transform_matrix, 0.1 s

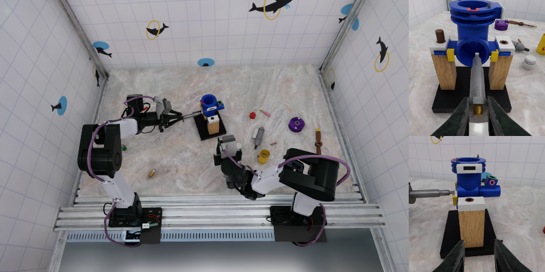R 261 -32 138, 98 19 -10, 19 -98 1, 26. L 380 140 133, 25 -93 -25, -96 -27 4, 16. Camera -174 2 945, 49 4 -87, 0 -100 -4
right matrix: 0.099 0.194 0.976 0.261 0.031 -0.981 0.191 -0.032 0.995 0.012 -0.103 0.138; gripper: 0.026
left matrix: 0.101 -0.962 0.253 0.380 -0.235 -0.271 -0.934 0.140 0.967 0.035 -0.254 0.133; gripper: 0.016

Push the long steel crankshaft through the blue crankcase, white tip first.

right matrix: 0.099 0.194 0.976 0.261 0.032 -0.981 0.191 -0.032 0.995 0.012 -0.103 0.138; gripper: 0.025
left matrix: 0.096 -0.957 0.275 0.385 -0.245 -0.291 -0.925 0.142 0.965 0.021 -0.262 0.128; gripper: 0.000
